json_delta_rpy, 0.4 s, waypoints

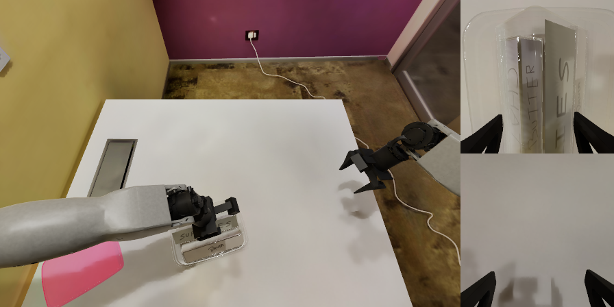R 462 -301 201, -14 48 -87, 96 28 0, 79. L 349 124 125, 5 -23 -97, -96 -27 1, 63. Base. Head 0 58. Camera 161 58 838, 53 1 -85, 0 -100 -1

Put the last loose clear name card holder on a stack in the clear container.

{"right": {"position": {"x": -0.1, "y": -0.1, "z": -0.1}, "rotation": {"roll": 0.0, "pitch": 0.1, "yaw": 0.0}}, "left": {"position": {"x": 3.6, "y": 2.3, "z": 2.4}, "rotation": {"roll": 0.1, "pitch": -0.2, "yaw": 0.3}, "grip": 0.65}, "base": {"forward": -0.1, "left": 0.0, "turn_left": 0.0}}
